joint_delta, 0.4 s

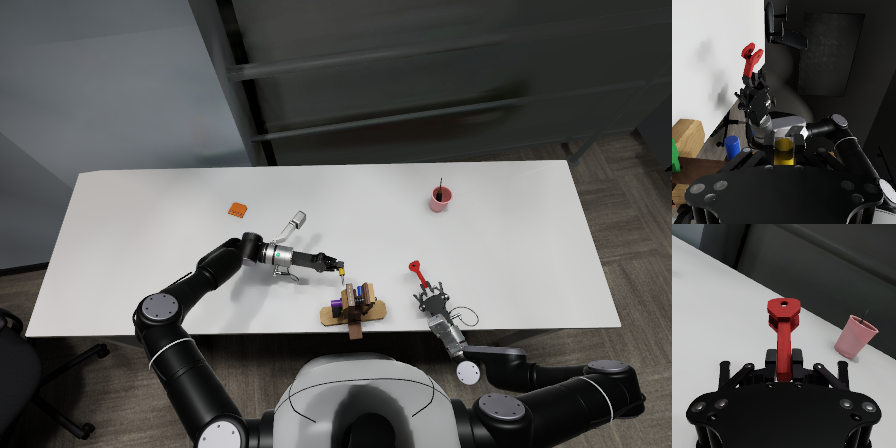R joints 34 69 -105 -110 15 -26 -64, 356 -225 79, 95 31 -5, 30 -86 41, 12. L joints -83 38 122 -70 -131 53 -56, 399 25 173, -20 -98 -9, 3 -10 100, 15. Camera 59 29 1159, 43 0 -90, -5 -100 -2

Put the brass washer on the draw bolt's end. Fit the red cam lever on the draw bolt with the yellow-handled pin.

R517540490509345534513488 L500500500500500500500485
